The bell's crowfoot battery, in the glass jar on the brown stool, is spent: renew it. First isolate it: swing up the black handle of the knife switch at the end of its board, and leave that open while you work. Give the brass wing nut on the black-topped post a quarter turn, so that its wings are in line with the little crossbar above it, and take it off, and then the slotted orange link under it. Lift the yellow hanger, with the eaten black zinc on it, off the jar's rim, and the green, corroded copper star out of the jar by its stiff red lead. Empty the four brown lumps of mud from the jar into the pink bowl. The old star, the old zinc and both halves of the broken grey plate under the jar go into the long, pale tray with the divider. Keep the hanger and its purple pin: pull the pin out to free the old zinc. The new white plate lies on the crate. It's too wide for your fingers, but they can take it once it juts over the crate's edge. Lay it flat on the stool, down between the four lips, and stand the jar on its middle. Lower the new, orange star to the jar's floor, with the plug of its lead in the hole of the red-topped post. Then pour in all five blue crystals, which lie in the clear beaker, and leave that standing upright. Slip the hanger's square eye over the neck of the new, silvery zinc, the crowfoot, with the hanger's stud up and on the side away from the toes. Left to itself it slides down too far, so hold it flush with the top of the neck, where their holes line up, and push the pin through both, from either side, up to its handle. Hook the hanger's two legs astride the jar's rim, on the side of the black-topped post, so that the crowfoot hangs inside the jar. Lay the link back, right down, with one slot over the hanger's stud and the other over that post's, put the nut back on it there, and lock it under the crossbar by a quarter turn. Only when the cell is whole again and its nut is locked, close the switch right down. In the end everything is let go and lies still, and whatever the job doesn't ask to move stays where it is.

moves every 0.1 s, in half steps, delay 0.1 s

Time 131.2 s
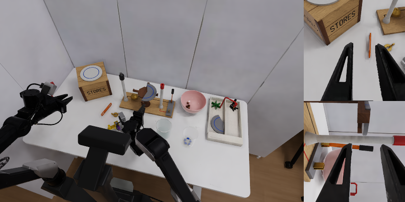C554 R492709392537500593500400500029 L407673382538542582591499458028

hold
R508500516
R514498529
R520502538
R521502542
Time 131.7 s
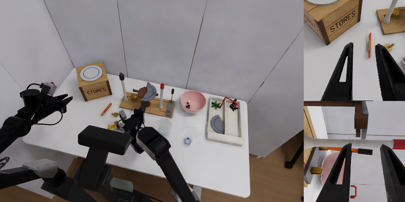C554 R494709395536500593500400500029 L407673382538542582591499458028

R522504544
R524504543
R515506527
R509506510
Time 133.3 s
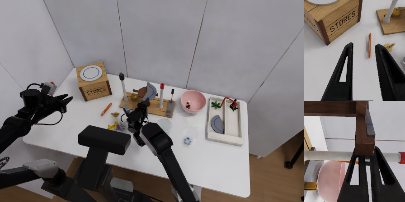C554 R498709404537500593500400501006 L407673382538542582591499458028

R498428499
R498404499
R499380498505500505495
R499366496505500505495
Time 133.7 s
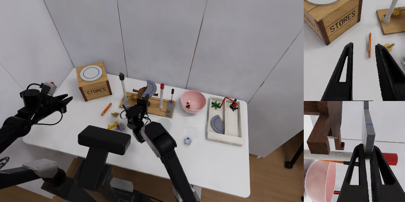C554 R498697404537502593498400503006 L407673382538542582591499458028

R500358494507500504495
R500356494507500504495
R512364491505502505495
R526370487504502507495
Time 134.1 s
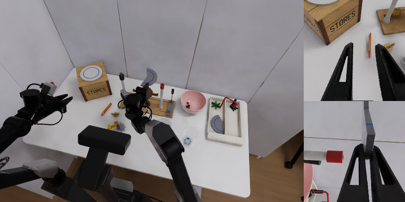C554 R498673404537501593499400502006 L407673382538542582591499458028

R562412476501504512495
R594450465500506516495
R612498460496510516495
R612522460496510516495
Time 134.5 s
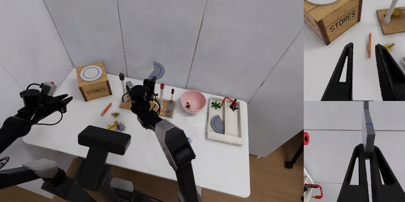C554 R509664400539506592508400503006 L407673382538542582591499458028

R608536461496508516495
R608538461498508515495
R610538461498510515495
R610540461498510517495
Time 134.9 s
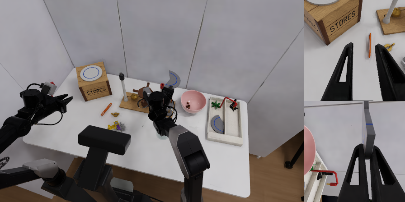C554 R528674394542514590519402506006 L407673382538542582591499458028

R608542461498510515495
R608544461496510516495
R608544463496510516495
R610544463498512515495
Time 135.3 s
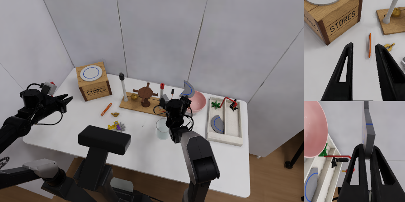C554 R547684387543522588531405509006 L407673382538542582591499458028

R610546461498512515495
R610550461495510514495
R610552461495512514495
R612554462494514516495
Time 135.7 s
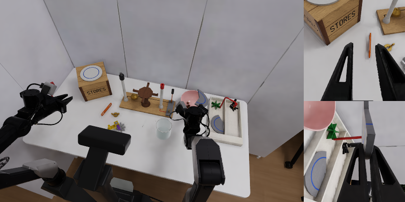C554 R568695380544530585542410510006 L407673382538542582591499458028

R610556463494512516495
R612558460494512516495
R611562458494512516495
R612562460492512517495
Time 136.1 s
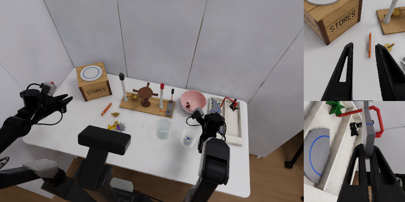C554 R587705374544537582553416510006 L407673382538542582591499458028

R612562460492512517495
R614560462493514514495
R595548469495512512495
R572540475494508510495
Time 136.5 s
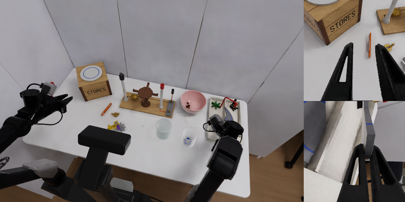C554 R605716368544545578562422510006 L407673382538542582591499458028

R540524485497504505495
R517510493
R504502501
hold
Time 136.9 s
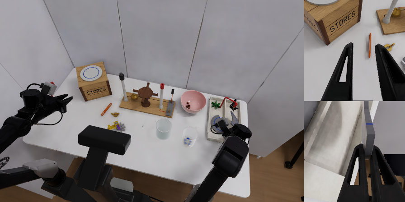C554 R610719366545547576564424509006 L407673382538542582591499458028

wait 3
R506504500498486494495
R511508501499474488495
R520514499498474486495
R522518498498474486495
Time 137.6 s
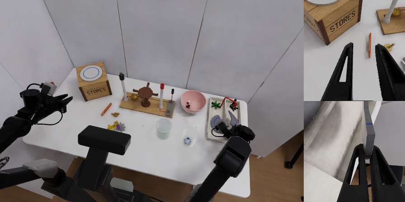C554 R611719367535544583555419520006 L407673382538542582591499458028

R522522498498474486495
R522524496499474488495
R515536496498486494495
R509548494
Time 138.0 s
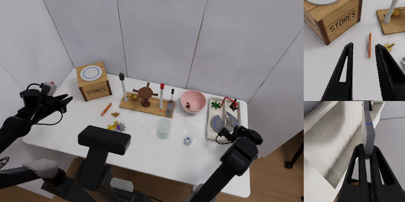C554 R613722367524542588544415528006 L407673382538542582591499458028

R499550496
R497546497
R498528499
R495522495495500505495
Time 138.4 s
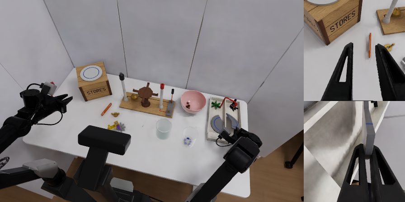C554 R615727367525539588541413527006 L407673382538542582591499458028

R492520494493500506495
R492520494493500506495
R492520494495500505495
R492520494495500505495
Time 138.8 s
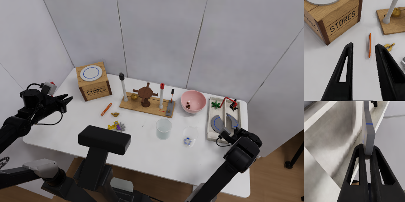C554 R615727367525539588542413527006 L407673382538542582591499458028

R493518496495500505495
R493518496495500505495
R495516495495500505495
R495514495
R497510497
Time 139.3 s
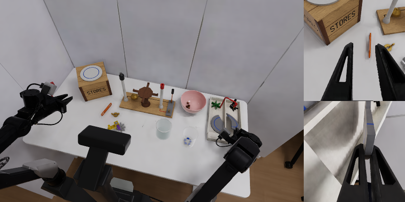C554 R615728367525541588543414528006 L407673382538542582591499458028

R498506499
R501494504
R501494504
R500494506501498498514 L503508520499496502540
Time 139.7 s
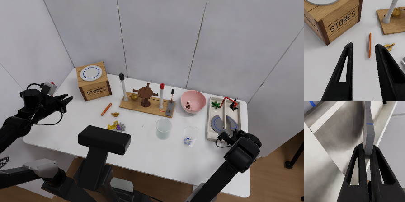C554 R615730366524543587544415529006 L407673382538542582591499458028

R500492508503498497514 L507514542497492505540
R498476486505500495511 L516526576493486506540
R494460462505500495500 L518532599494480508537
R492436444 L520538608492478508524
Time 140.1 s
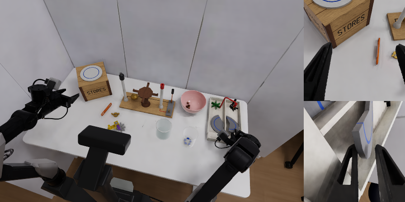C554 R612731363521544587545416531019 L408676395526545585595503469088

R499414440505504495500 L522538608492478508510
R505400455508504490500 L523536610492478508500
R512388474510504485500 L521536610492478508500
R514416490510502485500 L521536610492478510500
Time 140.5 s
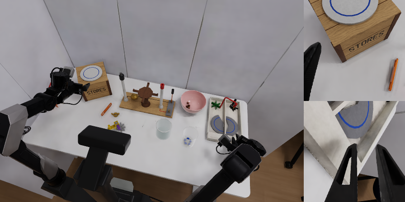C554 R609723354520547586549419533019 L411681413511550586598507483097

R515438500510502485500 L521538610492478510500
R513462503507502488500 L521538610494480508500
R513468503508502490500 L521538610494478508500
R513468503508502490500 L518538609494476508500
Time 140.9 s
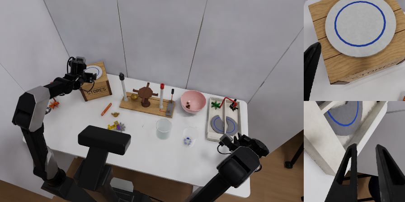C554 R609718353521546586547418532019 L413688438491554584599514502097

R513468503506502490500 L521538610494478508500
R509476502504502493500 L517532589494484508500
R507486502503500495500 L516524570497488505500
R504494501 L510512539499492502500
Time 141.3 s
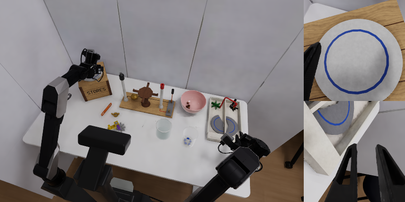C554 R610715354523543587544415530019 L415694454478557579597519513097

L506502515
L504496501
L504494499
L502496499
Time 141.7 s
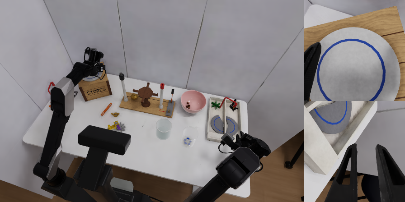C554 R611714354524542587544415529019 L416696457476557578597520515097

L502496499
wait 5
L499516496
L499530490
L499540488
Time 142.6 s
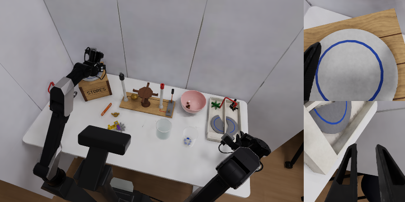C554 R611714354524542587544415530019 L417696457476556579597519515097

L500538494
L499522498
L499510498
L491502498
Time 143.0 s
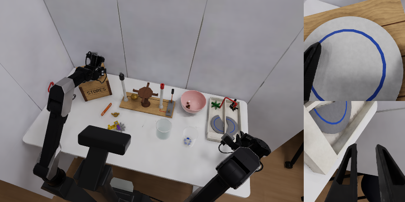C554 R611714354524542587544415530019 L417701456476557579597520515097

L485502498
L473502493
L464502491
L460502488
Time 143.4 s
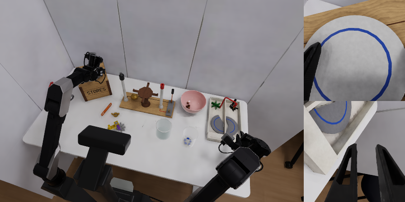C554 R611714354524542587544415530019 L414701455477556579597519515097

L460504488
L460508488
L460508488
L460508488
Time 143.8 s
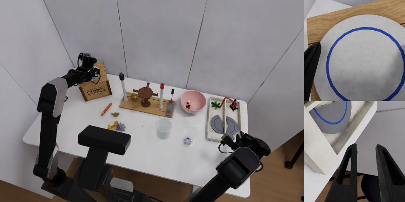C554 R611714354524542587544415530019 L408700453477556580597518515097

L459508486
L475508490
L488510495
L498508499
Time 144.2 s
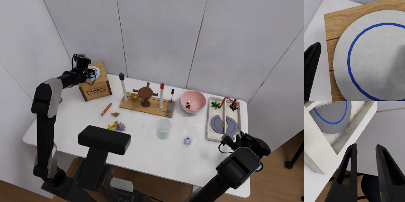C554 R611714354524542587544415530019 L402700451476556579597519516098

L498506499
L498506499
L498508499
L498506499
L498504499
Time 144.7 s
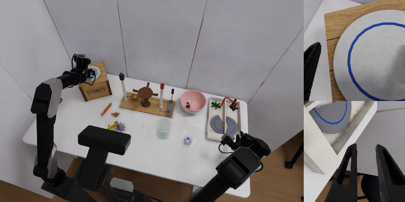C554 R611714354524542587544415530019 L402700451476556580597519516098

L498504501
L498504501
L500504500
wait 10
L504488501
L511474501502502499500
L527478507
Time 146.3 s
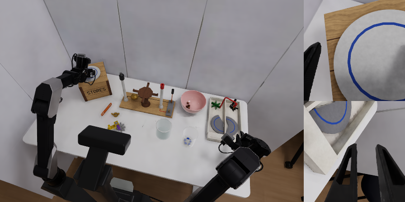C554 R611714354524542587544415530019 L402700451476557579597519515098

L543482514
L555484519
L555484519
L543490515
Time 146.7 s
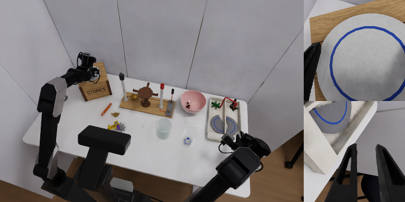C554 R611714354524542587544415530019 L410700454476557578597520515097

L534498510
L518502504
L508504500503500497500
hold
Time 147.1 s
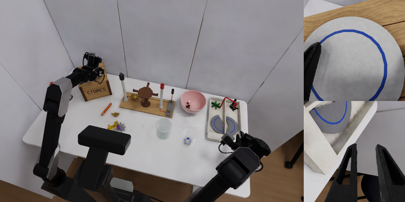C554 R611714354524542587544415530019 L414702455477556579597519515097

hold
hold
hold
hold
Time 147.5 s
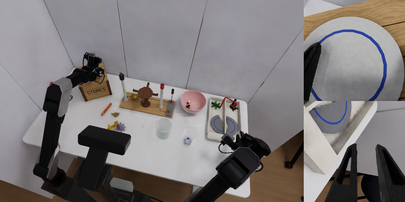C554 R611714354524542587544415530019 L414702455477556580597518516097

hold
hold
L491498498
L481498497
L474498494
